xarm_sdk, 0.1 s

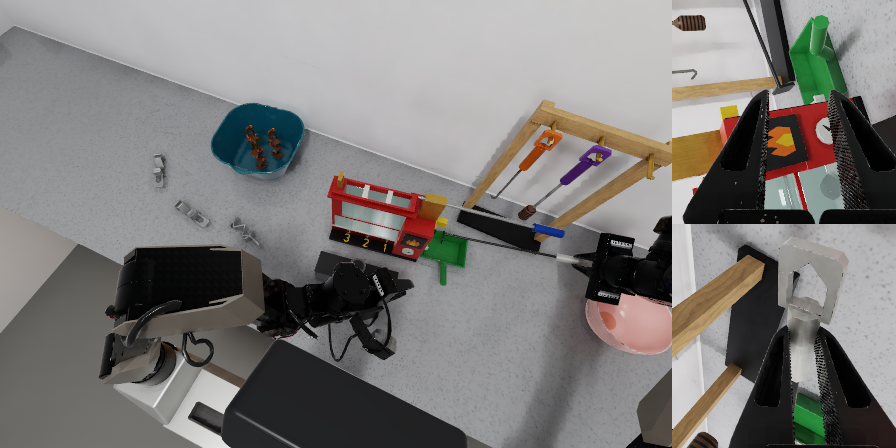R 523 -362 107, 44 17 -88, -87 -19 -46, 16. L 311 -53 132, 61 -69 -39, -35 21 -91, 31. Camera 128 4 727, 38 18 -91, 42 -91 0
right.set_servo_cartesian([523.0, -362.4, 107.0, -152.3, 3.7, -75.8])
right.set_gripper_position(135)
left.set_servo_cartesian([311.3, -52.6, 131.8, -113.1, -6.4, -135.7])
left.set_gripper_position(266)

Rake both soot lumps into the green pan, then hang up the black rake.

right.set_servo_cartesian([518.8, -349.4, 104.1, -152.1, 4.6, -75.8])
right.set_gripper_position(0)
left.set_servo_cartesian([311.4, -52.4, 131.6, -113.1, -6.5, -135.7])
left.set_gripper_position(259)
